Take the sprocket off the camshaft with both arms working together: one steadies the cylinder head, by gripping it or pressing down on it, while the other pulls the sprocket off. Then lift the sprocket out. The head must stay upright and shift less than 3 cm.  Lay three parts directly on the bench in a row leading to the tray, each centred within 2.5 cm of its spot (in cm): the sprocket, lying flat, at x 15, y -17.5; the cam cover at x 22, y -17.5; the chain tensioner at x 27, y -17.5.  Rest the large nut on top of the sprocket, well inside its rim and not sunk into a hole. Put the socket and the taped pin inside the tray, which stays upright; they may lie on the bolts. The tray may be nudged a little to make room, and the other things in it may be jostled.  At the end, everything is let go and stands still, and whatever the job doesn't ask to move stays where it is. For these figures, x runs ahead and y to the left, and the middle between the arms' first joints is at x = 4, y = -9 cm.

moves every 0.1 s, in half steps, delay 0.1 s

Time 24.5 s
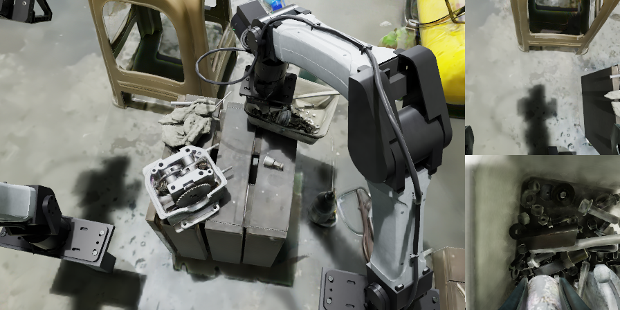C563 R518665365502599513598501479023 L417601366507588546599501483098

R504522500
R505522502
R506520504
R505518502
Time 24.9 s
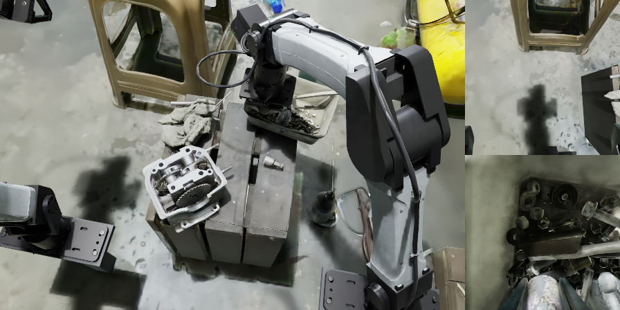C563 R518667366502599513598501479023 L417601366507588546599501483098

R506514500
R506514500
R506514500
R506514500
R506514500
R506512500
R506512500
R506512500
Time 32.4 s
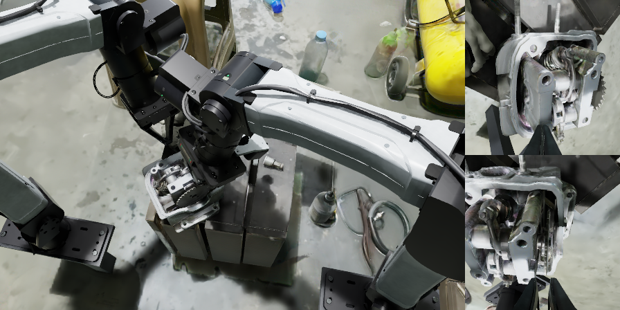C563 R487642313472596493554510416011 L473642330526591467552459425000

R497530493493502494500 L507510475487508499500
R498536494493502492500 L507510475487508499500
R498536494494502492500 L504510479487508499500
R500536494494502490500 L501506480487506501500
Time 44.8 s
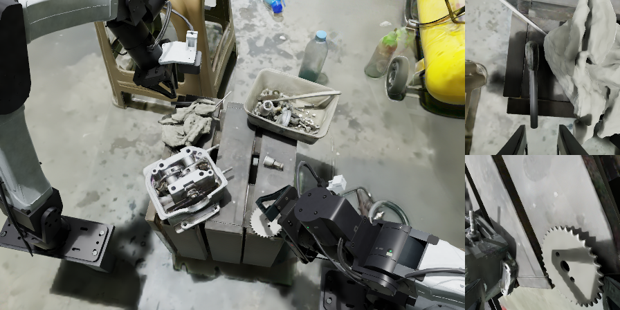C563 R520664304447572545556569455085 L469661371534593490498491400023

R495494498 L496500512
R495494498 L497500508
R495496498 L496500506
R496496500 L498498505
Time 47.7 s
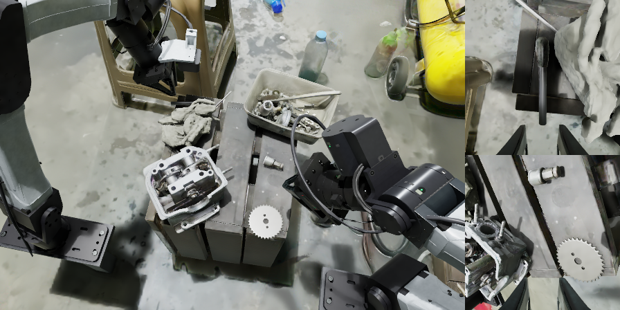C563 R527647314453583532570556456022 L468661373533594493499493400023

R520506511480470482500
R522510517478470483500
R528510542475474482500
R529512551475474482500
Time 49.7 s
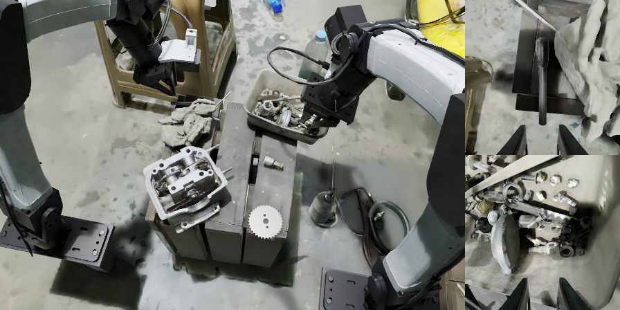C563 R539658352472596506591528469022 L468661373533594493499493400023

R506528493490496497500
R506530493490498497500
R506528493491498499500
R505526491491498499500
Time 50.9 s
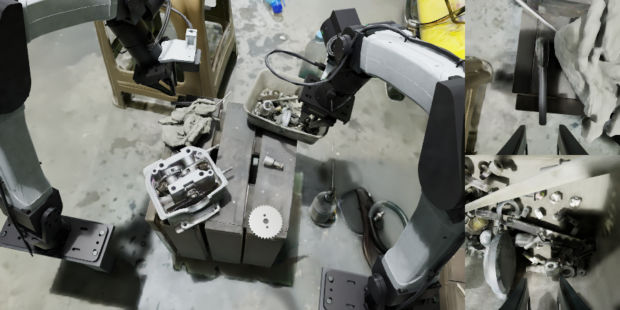C563 R539662355473596505591527469022 L468661373533594493499493400023

R505516481488498498500
R504510483491498499500
R504504488
R503502490
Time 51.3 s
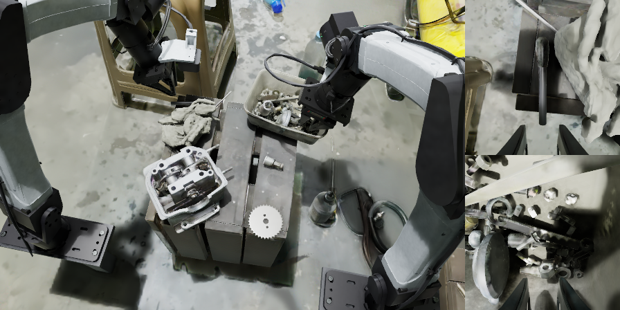C563 R539664354474597502592525470022 L468661373533594493499493400023

R502502495
R500502496
hold
hold
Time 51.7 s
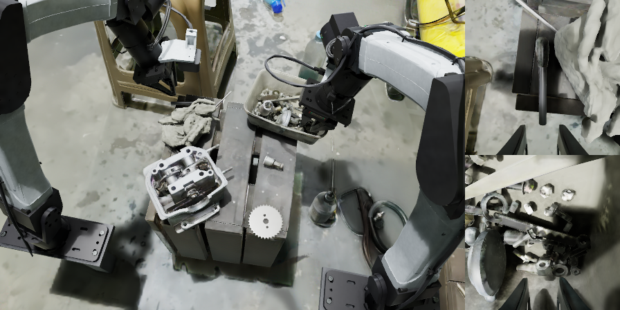C563 R539664353474597501592525470022 L468661373533594493499493400023

hold
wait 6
R497506499
R493512499497500499500
R493518499496500500500
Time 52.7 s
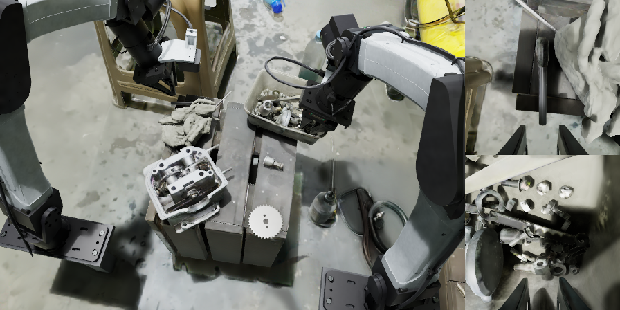C563 R540665352474597500592524469022 L468661373533594493499493400023

R491520499493500499500
R493516503
R492516501
R490516497493498499500
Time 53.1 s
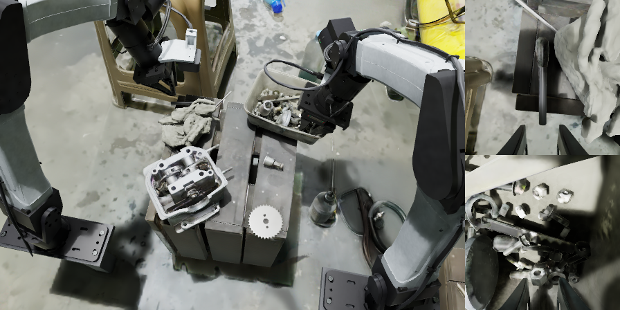C563 R539667353475597499592524469022 L468661373533594493499493400023

R490518497493498499500
R490520496490498497500
R491518493490498497500
R490514491491498499500
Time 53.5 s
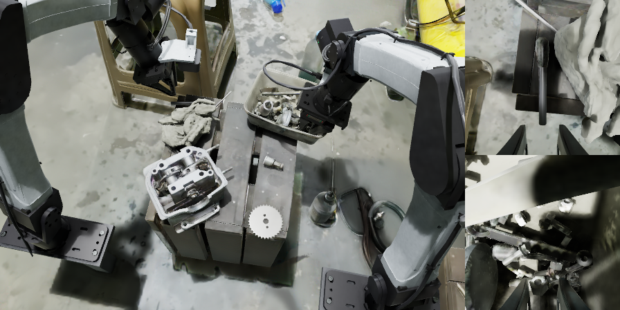C563 R539668354475597499592523469022 L468661373533594493499493400023

R490510487491498499500
R489508485491498499500
R489508485491498499500
R489508485491498499500
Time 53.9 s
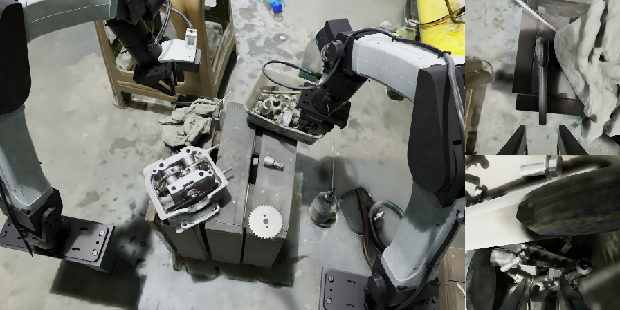C563 R539669354476597498592523469022 L468661373533594493499493400023

R492506486492500501479
R495504487494500500479
R497504493496500500489
R497504493496502502489
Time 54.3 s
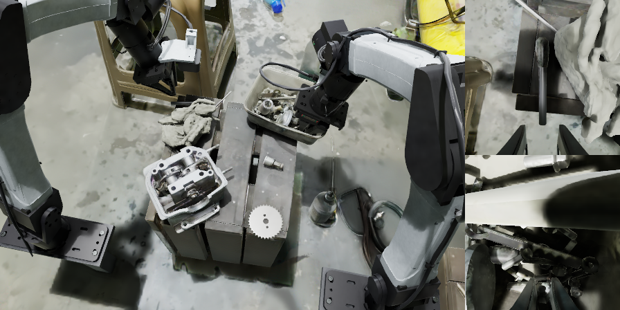C563 R538670353476597496593522470012 L468661373533594493499493400023

R497504493496502502489
R497504493
R499504492
R500502494
R500504494
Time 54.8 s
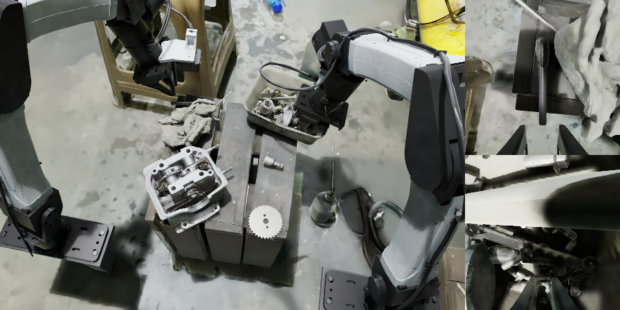C563 R538670353476597496593522469012 L468661373533594493499493400023

R500504494
R500504494
R500504494
R500502494
R500502494
R500498500
R502494506496500500490
R503488503494500500490
R507482501493498499490
R512464502
R518448501496498500490
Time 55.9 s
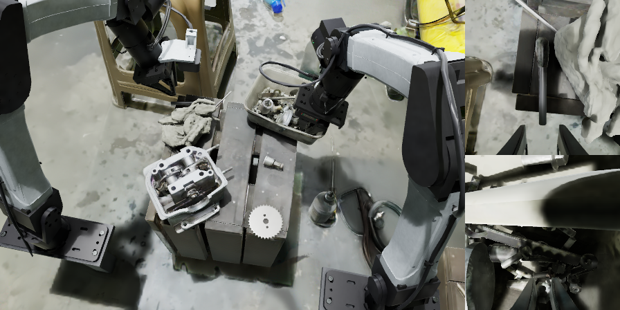C563 R538669353476597492593520468012 L468661373533594493499493400023

R523424510504498500490
R527404528515498500490
R525416535520498501490
R520432537524498501490
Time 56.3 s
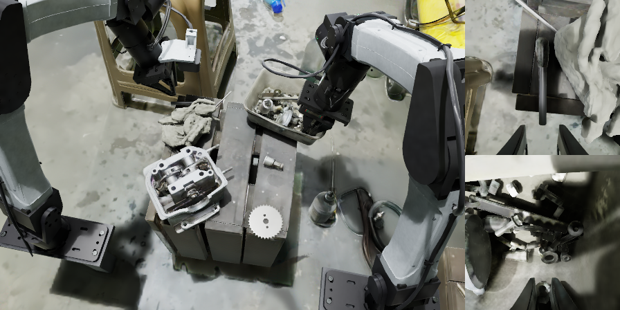C563 R539664350476596484592518466012 L468661373533594493499493400023

R515446537526496500490
R513450538528496499490
R513450542528496499490
R513452542530498499490
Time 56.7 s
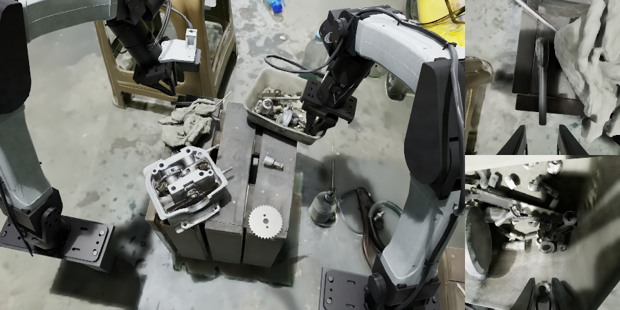C563 R540662349475595483592518466012 L468661373533594493499493400023

R512456540527498498490
R508470531521498498490
R507490523512498497490
R505504513
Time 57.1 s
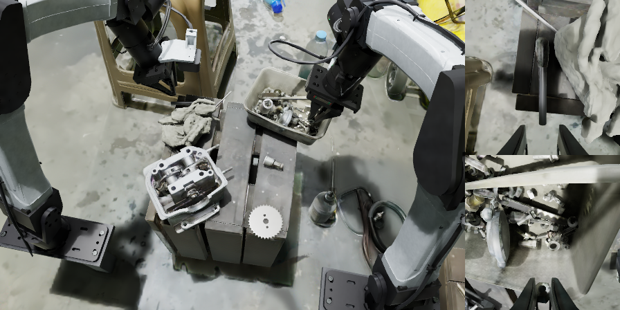C563 R541655353474596493592522469012 L468661373533594493499493400023

R504508505
R501506502
R500506500
R499506498
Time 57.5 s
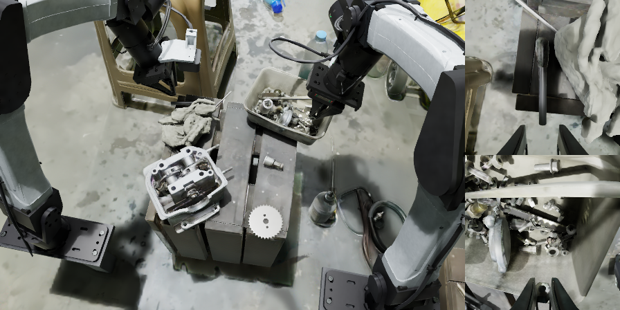C563 R542655355475597495593522470012 L468661373533594493499493400023

R499506498
R499506498
R499506498
R499506498
R499506498
R499504498
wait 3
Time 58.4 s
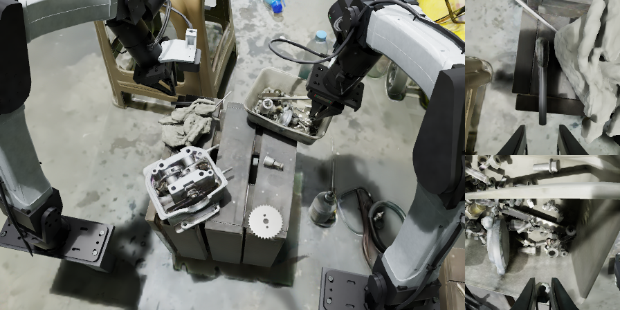C563 R542656355475597495593522469012 L468661373533594493499493400023

hold
R486498477500502500490
R474496459500504500490
R465494435
R454482426
R451476427507504501490
R450482425505506502490
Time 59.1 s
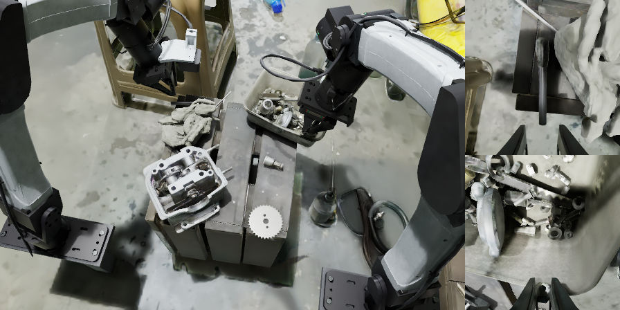C563 R536656344476597494593521469012 L468661373533594493499493400023

R451496423503506503490
R454504426503506503490
R456510429505506502490
R455512432506506504490
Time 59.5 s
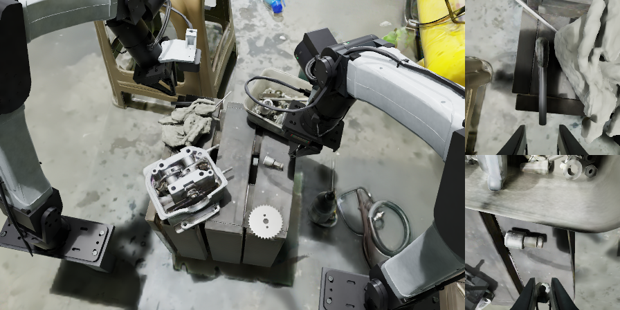C563 R529658331477597492593520469012 L468661373533594493499493400023

R457514433506506504490
R458514435506506504490
R461514442505506502490
R464512448505506502490
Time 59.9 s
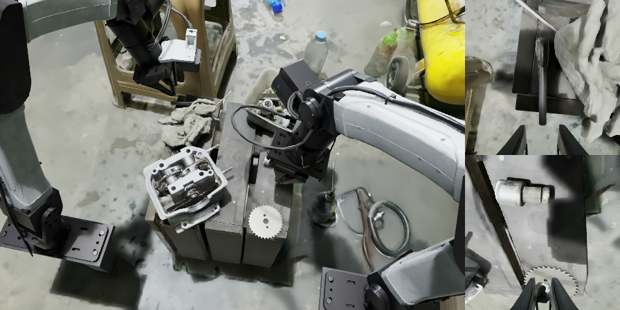C563 R522661319476597491593520469012 L468661373533594493499493400023

R469512456506506504490
R475514460508506503490
R480514467507504501490
R482514471507504501490
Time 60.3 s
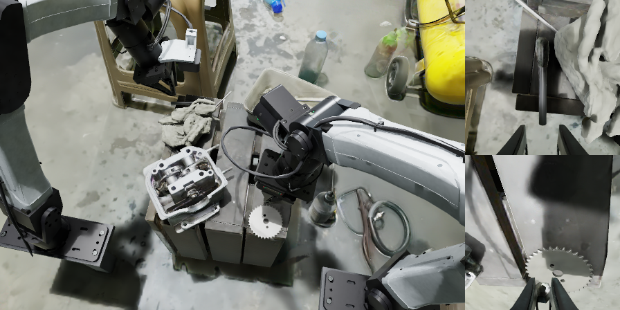C563 R518664311476597492593520469012 L468661373533594493499493400023

R484516476507502501490
R487516479505502502490
R491508489506502504490
R493508492506502504490
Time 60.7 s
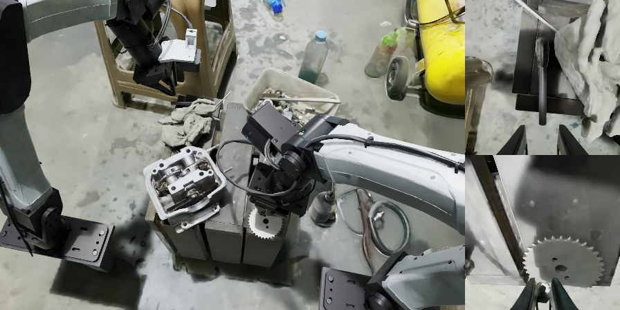C563 R516667307476597492593520469012 L468661373533594493499493400023

R494510492505502502490
R496510491
R496512491
R499514492
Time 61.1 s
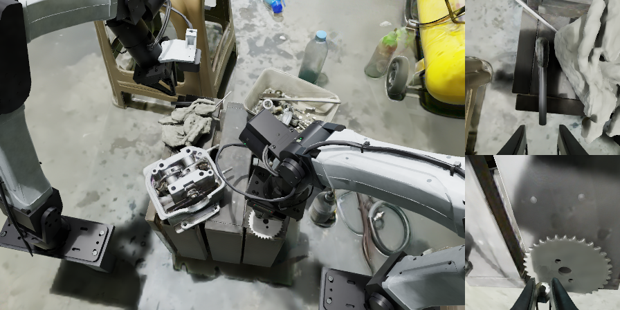C563 R515668307475597492593521469012 L468661373533594493499493400023

R501512491
R501514493
R502514495
R502512495
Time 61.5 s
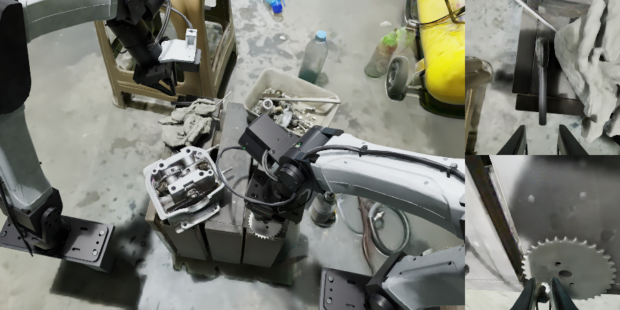C563 R515670306475597493592522468012 L468661373533594493499493400023

R503510497
R503506497
R504506494
R504508494501500497514
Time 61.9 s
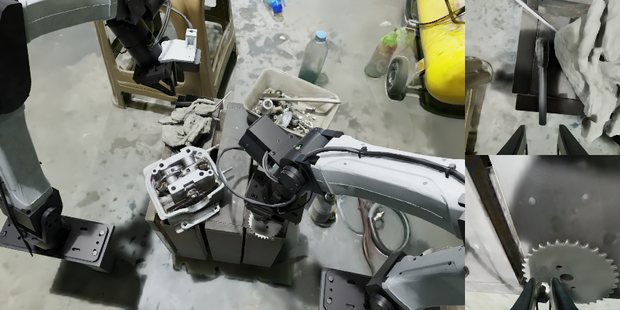C563 R514670306474596494592522468012 L468661373533594493499493400023

R504508494501500497506
R505506496
R503502497
hold
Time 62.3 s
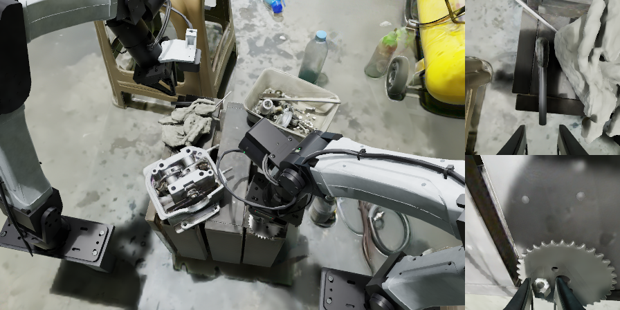C563 R515671305475597494592521468018 L468661373533594493499493400023

hold
hold
hold
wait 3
R505488496499498498517
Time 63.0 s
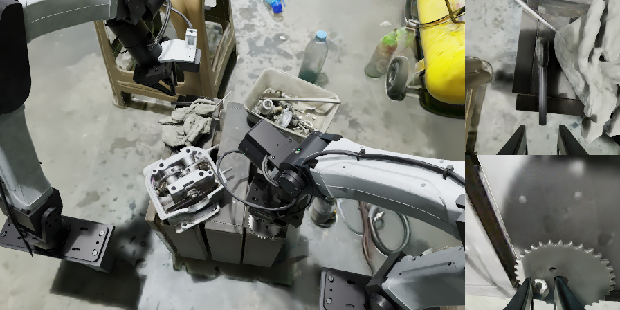C563 R515672305476597494592521468018 L468661373533594493499493400023

R511478491496496495517
R515460505498494494510
R514444523500494496500
R511434554504494500500
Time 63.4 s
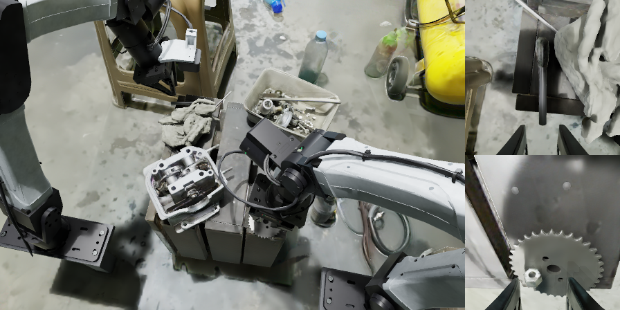C563 R516668305477597492593519469034 L468661373533594493499493400023

R517434573506496500500
R524446579506496498500
R526460574505494496500
R530476572501494493500
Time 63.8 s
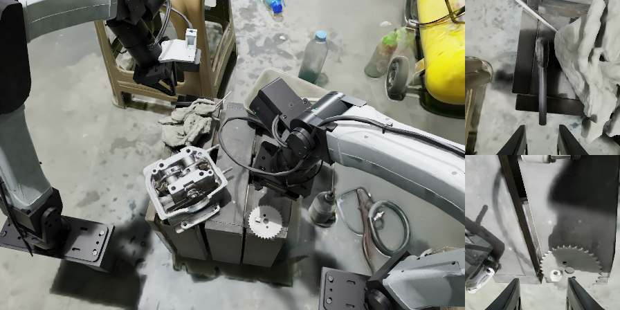C563 R517658317475597498592524469034 L468661373533594493499493400023

R530482574501494493500
R528482579503494492500
R527484582504494494500
R526486580504494494500
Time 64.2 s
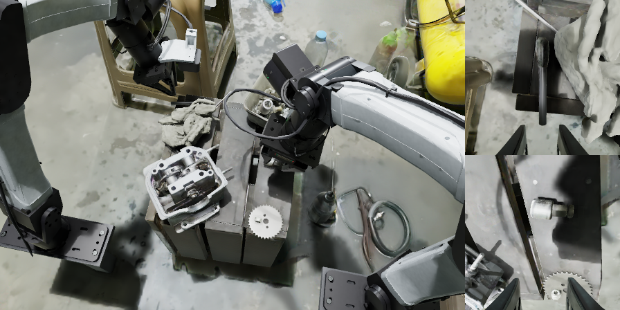C563 R522654330477597501593522469034 L468661373533594493499493400023

R527490577502496495500
R526494569502496495500
R525496566
R522500558
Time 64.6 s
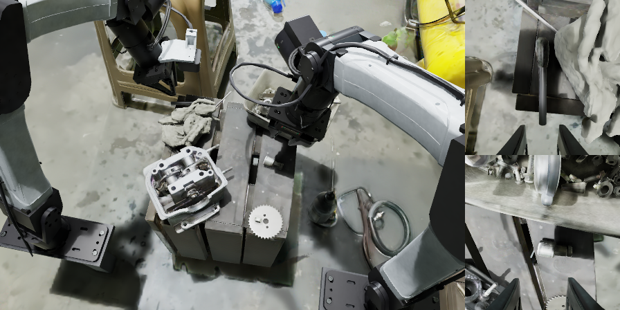C563 R525652342479598504593522469034 L468661373533594493499493400023

R520502554501496497500
R518506549
R518508544
R516512543
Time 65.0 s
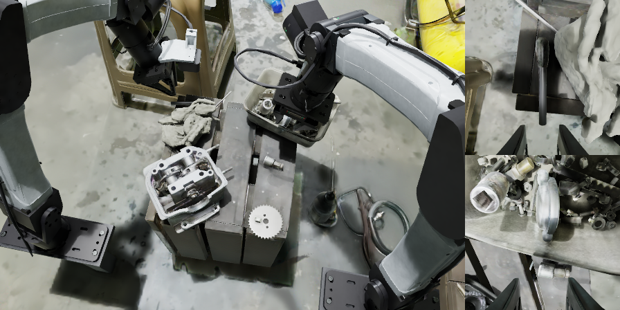C563 R527652348479598505593521470034 L468661373533594493499493400023

R514514540
R509512527
R508510525
R508510525499498498500
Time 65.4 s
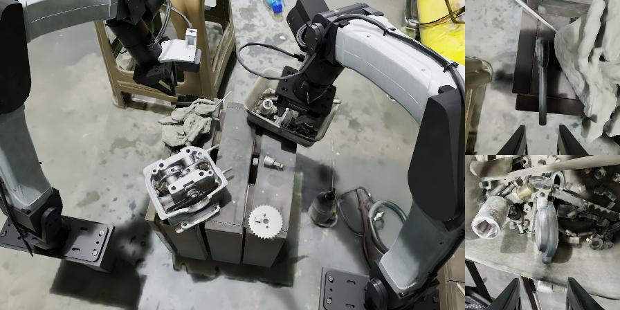C563 R528654353480598505593521470034 L468661373533594493499493400023

R506510526
R508512525
R508514525
R508512525
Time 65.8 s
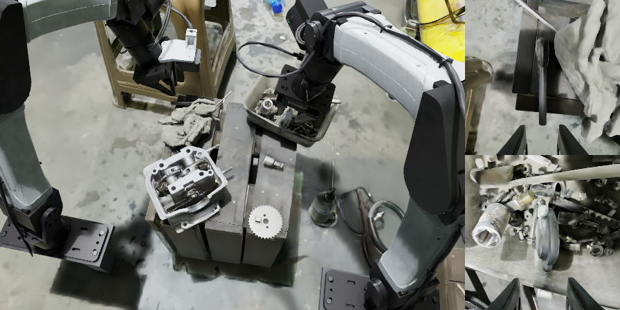C563 R529655355480598504593520470034 L468661373533594493499493400023

R506514521
R504516520
R504512520
R503512518
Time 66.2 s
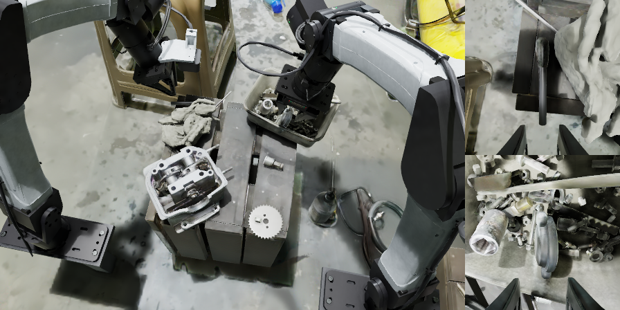C563 R529656355481598504593520470034 L468661373533594493499493400023

R504510516
R504508516
R504508516
R504508516
R505506513
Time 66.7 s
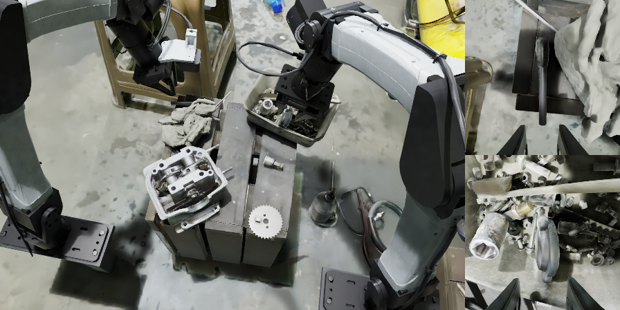C563 R529657356481598504593520470034 L468661373533594493499493400023

R503502507
R500498504
R499498503
hold
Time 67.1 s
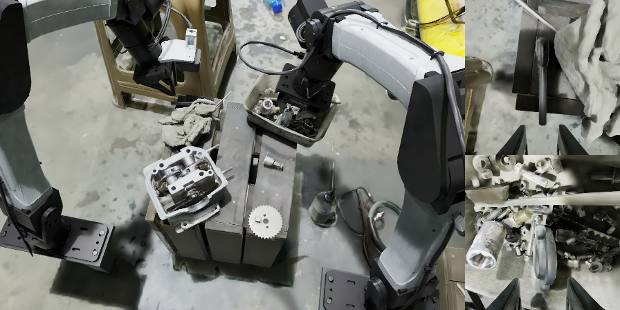C563 R530657357481598504594520471034 L468661373533594493499493400023

hold
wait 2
R499510498503504501500
R500518500503506501500
R500528496501508502500
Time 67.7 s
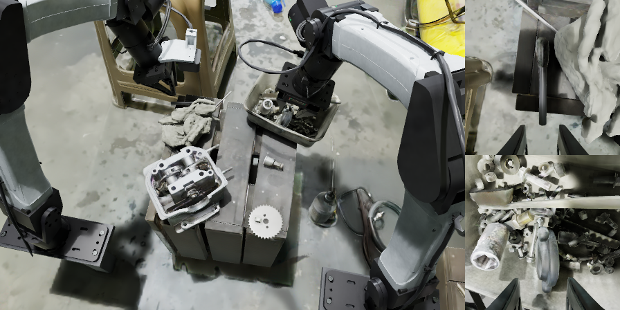C563 R529658358480598505594520471034 L468661373533594493499493400023

R501530491500508500500
R500522494500508500500
R498520494500506500500
R497520497
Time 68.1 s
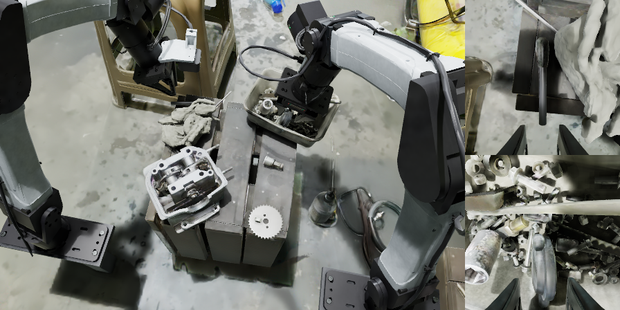C563 R529661358480598506593521469034 L468661373533594493499493400023

R499522492
R498524490
R497526488495502498500
R498524490495502498500
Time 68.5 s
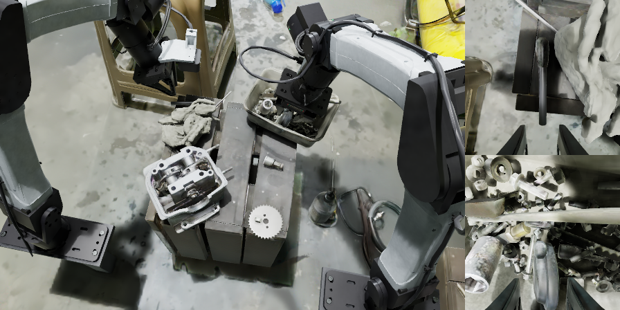C563 R529663359479598508593522469034 L468661373533594493499493400023

R499524487495504498500
R499524487
R499520487
R499516487
